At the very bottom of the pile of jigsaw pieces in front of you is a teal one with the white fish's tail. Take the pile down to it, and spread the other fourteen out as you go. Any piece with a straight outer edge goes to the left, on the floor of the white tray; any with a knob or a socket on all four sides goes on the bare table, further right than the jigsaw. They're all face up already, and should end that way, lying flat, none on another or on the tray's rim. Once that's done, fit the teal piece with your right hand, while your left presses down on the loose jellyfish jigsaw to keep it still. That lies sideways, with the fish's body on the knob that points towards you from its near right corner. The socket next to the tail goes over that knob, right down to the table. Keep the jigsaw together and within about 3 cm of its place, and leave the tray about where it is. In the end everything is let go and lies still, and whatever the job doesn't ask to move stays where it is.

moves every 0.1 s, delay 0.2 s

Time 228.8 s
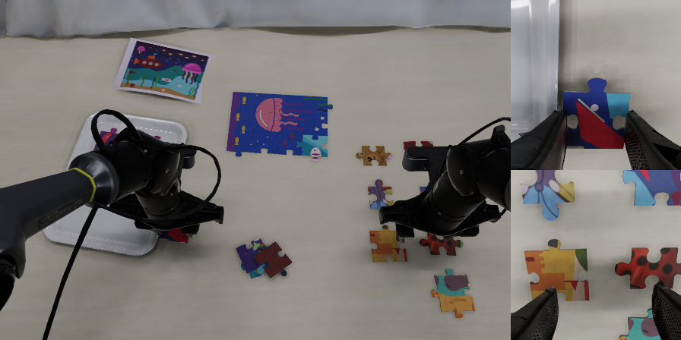C562 R562680317503600503600497503063 L460676319503600502598497483043

L424506515502504500500
L433507513502504500500
L453511509501503500500
L468516504
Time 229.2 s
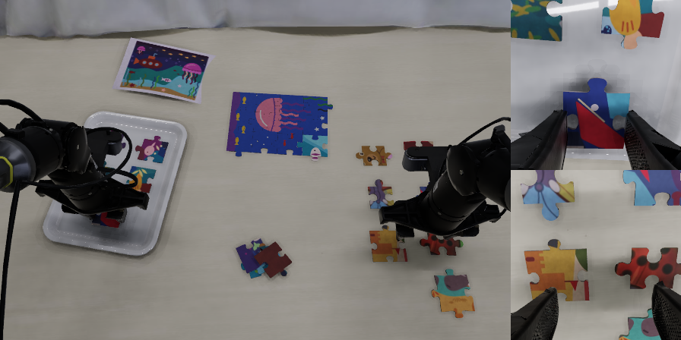C562 R562680317503600503600497503063 L430677326503600504598498480043

L485521501
L496523499499502499500
L500520497
L501516496
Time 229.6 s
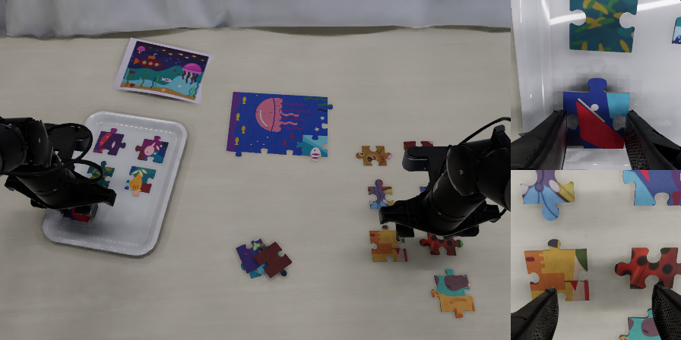C562 R562680317503600503600497503063 L422679328503600505597498478043

L500512496
L500510496
L500509495
L500509495
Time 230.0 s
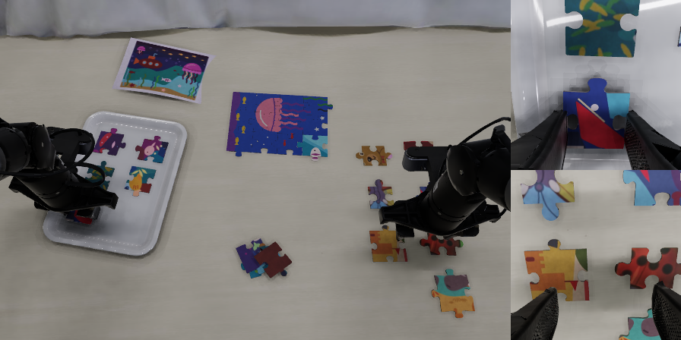C562 R562680317503600503600497503063 L422682328504600505597498476043

L500509495
L500507496
L500504498
hold
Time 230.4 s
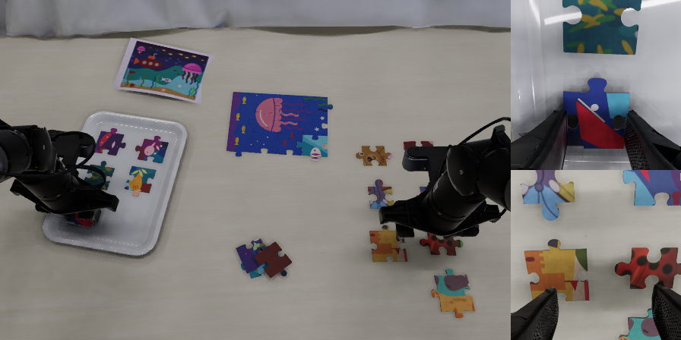C562 R562680317503600503600497503063 L422683327504600504597497477043

hold
hold
R489500499500496501500 L500500500500500500514
R478500499501493502500 L500500500500500500509
